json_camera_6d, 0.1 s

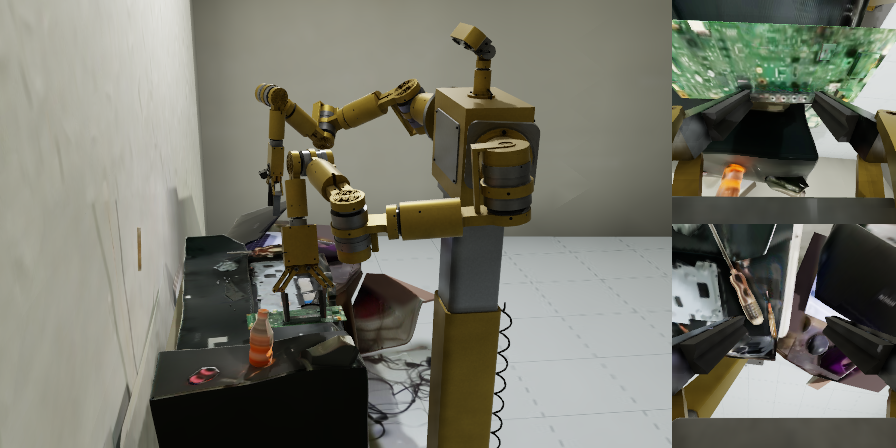R -204 -38 2293, -6 95 30, -23 -31 92, 91. L -74 228 1687, 7 100 0, 98 -7 17, 75. Camera 864, 0 -94 -34
{"right": {"position": [-0.204, -0.038, 2.293], "rotation": [-0.970, 0.012, -0.242, -0.234, -0.309, 0.922], "gripper": 0.091}, "left": {"position": [-0.074, 0.228, 1.687], "rotation": [-0.170, 0.017, 0.985, 0.983, -0.073, 0.171], "gripper": 0.075}}

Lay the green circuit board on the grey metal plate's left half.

{"right": {"position": [-0.237, -0.022, 2.237], "rotation": [-0.920, 0.006, -0.391, -0.377, -0.279, 0.883], "gripper": 0.091}, "left": {"position": [-0.097, 0.201, 1.730], "rotation": [0.052, 0.015, 0.999, 0.998, 0.022, -0.053], "gripper": 0.034}}
